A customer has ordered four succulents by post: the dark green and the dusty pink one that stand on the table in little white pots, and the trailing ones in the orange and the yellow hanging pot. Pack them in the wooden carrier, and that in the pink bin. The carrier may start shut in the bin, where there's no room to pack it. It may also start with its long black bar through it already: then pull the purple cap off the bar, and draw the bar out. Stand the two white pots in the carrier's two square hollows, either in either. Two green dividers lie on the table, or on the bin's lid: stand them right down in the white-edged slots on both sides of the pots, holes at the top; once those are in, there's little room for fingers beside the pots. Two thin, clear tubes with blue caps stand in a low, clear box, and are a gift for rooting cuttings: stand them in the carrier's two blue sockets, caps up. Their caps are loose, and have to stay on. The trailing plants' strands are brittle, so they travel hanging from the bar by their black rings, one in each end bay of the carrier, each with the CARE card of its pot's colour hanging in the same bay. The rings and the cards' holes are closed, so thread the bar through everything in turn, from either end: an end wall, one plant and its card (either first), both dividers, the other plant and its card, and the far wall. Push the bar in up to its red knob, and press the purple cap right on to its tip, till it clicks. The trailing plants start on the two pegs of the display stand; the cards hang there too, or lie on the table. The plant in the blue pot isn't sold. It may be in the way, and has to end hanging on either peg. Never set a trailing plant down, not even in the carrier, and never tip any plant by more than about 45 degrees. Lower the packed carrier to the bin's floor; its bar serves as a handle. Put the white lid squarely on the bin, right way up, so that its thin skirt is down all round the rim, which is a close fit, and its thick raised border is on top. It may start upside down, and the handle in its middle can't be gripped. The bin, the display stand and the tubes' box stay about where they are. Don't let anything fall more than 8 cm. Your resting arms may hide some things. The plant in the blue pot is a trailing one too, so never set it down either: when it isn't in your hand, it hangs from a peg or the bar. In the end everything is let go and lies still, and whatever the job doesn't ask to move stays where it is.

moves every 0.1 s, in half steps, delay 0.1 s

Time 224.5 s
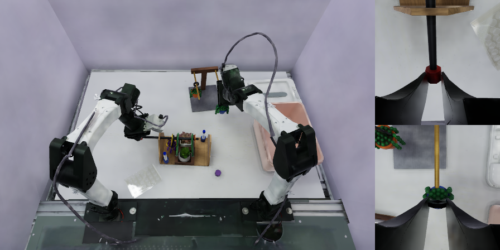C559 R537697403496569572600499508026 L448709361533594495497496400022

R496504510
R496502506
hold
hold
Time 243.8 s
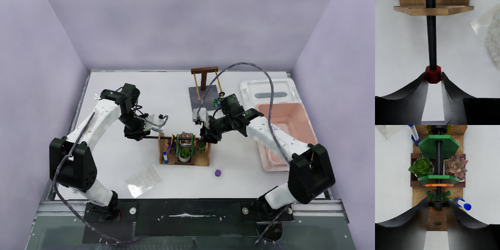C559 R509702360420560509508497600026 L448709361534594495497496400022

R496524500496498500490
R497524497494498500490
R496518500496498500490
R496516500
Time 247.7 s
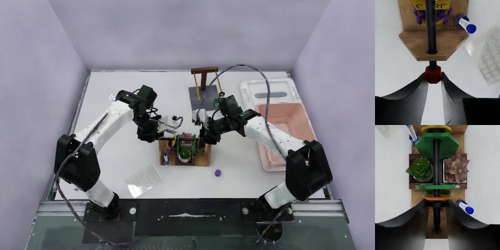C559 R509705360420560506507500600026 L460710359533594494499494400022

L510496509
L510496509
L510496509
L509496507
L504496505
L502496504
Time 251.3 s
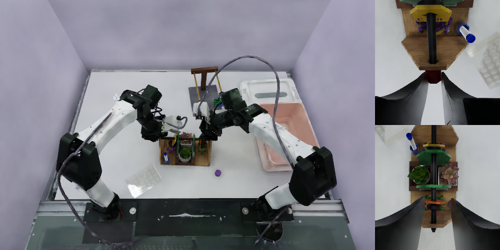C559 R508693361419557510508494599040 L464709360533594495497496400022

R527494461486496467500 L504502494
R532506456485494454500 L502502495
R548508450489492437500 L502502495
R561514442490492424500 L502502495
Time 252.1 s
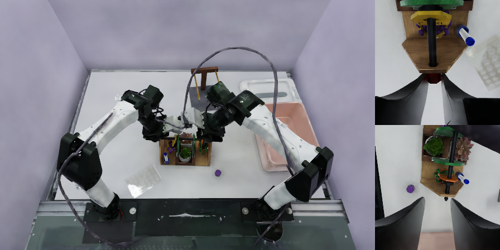C559 R515683349455589508492487599040 L465709360533594495498496400022

R566558445508490406500
R556584453509492412500
R550618458507496423500
R545642462508498430500
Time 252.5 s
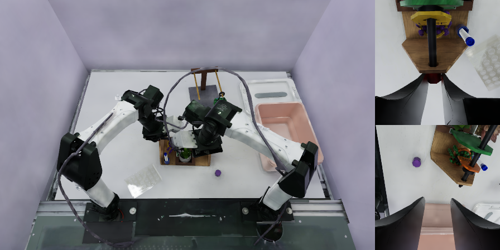C559 R518692340489599510476487596040 L465709360533594495498496400022

R541654468507498439500
R532654474509498449500
R532632478505498459500
R533608480502500464500
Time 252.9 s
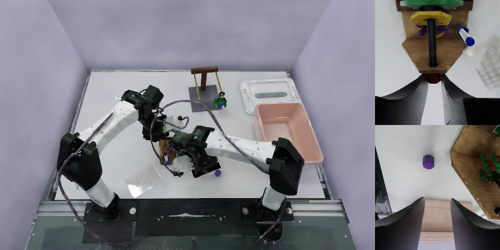C559 R522712335513599511468493595040 L465709360533594495498496400022

R528566488502502473500
R523536493503504481500
R522518495502504484500
R526512494500504485500
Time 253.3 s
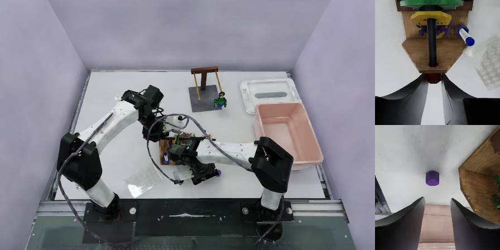C559 R522722334519597512467494594040 L465709360533594495498496400022

R529510492499504483500
R529510492499502483500
R528508490498502484500
R525506492498502486500
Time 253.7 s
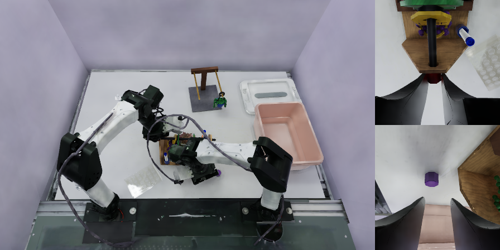C559 R524723334522597513468495595040 L465709360533594495498496400022

R517500493499502492500
R511498495
R506496498
hold
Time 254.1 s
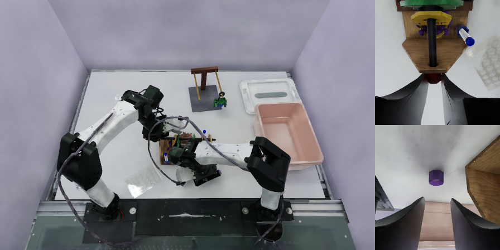C559 R526723333526596512469496595040 L465709360533594495498496400022

hold
R496498502
R496498502
R496498502
R496498502
R496498502
R496498502
R496498502
R496498502
R496498502
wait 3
R499514503
R500528504502500504500
R502530504
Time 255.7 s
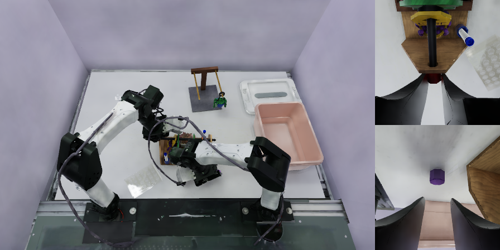C559 R526723333526596512469496595040 L465709360533594495498495400022

R506536504
R504536505
R504536505
R503530503
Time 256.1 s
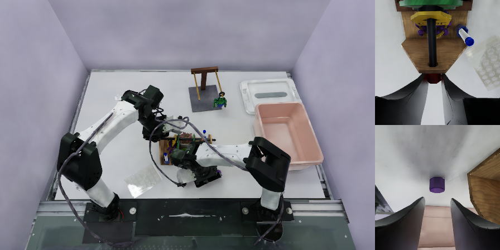C559 R526727333524596513469495595040 L465709360533594495498495400022

R506528504
R508530503
R513532501498500494500
R514534503497500493500
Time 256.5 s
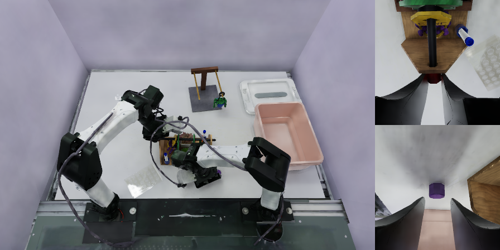C559 R527730333523596513469494595040 L465709359534594495498495400022

R514532503497500493500
R512530504497500493500
R514526503497498493500
R512522502497498493500
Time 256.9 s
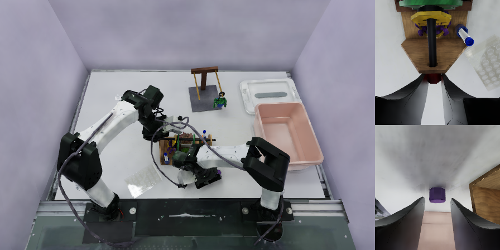C559 R527731333523596513469494595040 L465709359534594495498495400022

R512520502497498493500
R512518502497500493500
R512518502497500493500
R512516502497500493500
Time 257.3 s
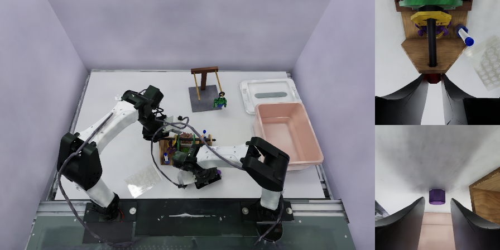C559 R527732333524596513469495595040 L465709359534594495498495400022

R509510501
R503502501
R501500502
hold
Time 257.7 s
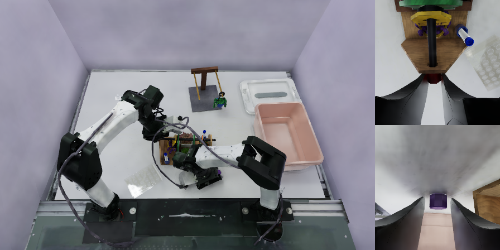C559 R528734333526596512468497595040 L465709359534594495498495400022

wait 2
R500498500500500500460
R500498500500500500460
R500498500500500500473
R500498500500500500478
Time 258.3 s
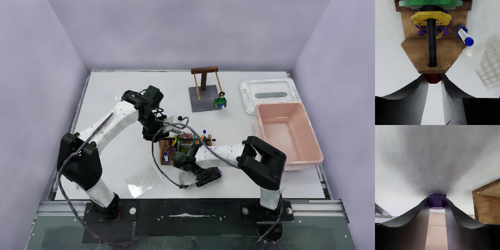C559 R528734333526596512468497595023 L465709359534594495498495400022

R500498500500500500478
R500500500500500500478
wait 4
R502466499
R503434497
R507408495499500503490
R505388496
R505370496496500512490
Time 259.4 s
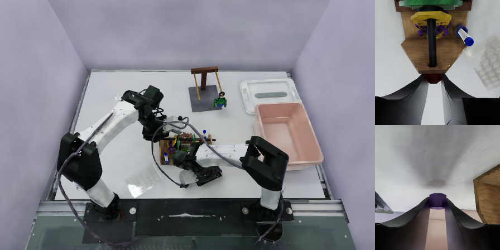C559 R528726333526596512468496595023 L465709359534594495498495400022

R507362495492500516490
R501362502485502537490
R495368504482502555490
R490402517480502578490
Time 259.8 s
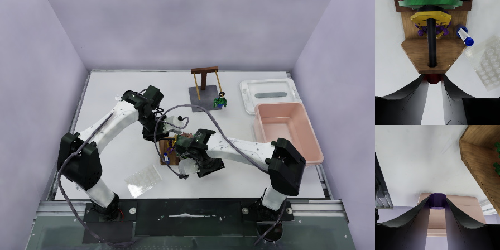C559 R528707336512599511471493596023 L465709359534594495498495400022

R477434527483498594490
R474462532483498600490
R467478535487496603490
R463482535489496600490
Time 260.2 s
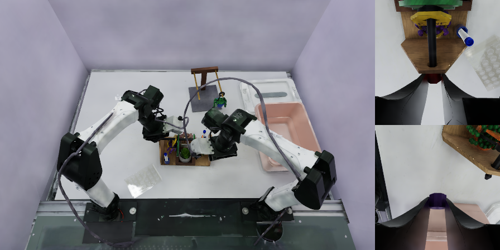C559 R533699342474596505484491598023 L465709359534594495498495400022

R458478535493494598490
R456474536496494595490
R456470536497494592490
R459474537497496588490
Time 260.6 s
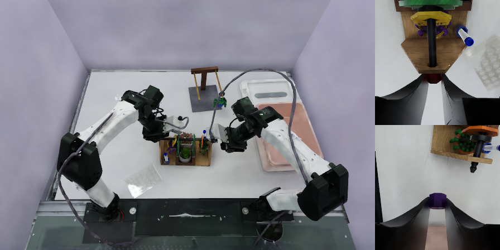C559 R535700348441581503495493600023 L465709359534594495498495400022

R462476538496496584490
R463480537496496580490
R468480537497498577490
R472482538502498573490
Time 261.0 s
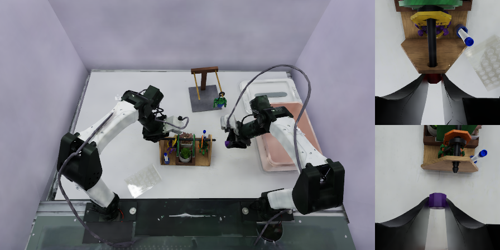C559 R536701353422562503502497600023 L465709359534594495498495400022

R477480538508500570490
R474496537506502560490
R474512530504502550490
R464506517505498537490
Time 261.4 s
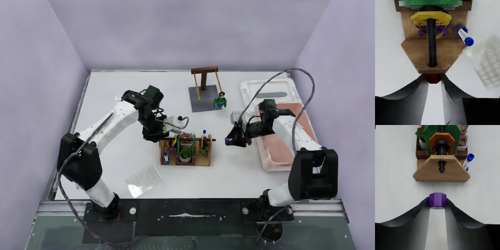C559 R536706358409541506507502600023 L465709359534594495498495400022

R458494509506496530490
R463478505506496524490
R469472504505496522490
R473468503504496520490
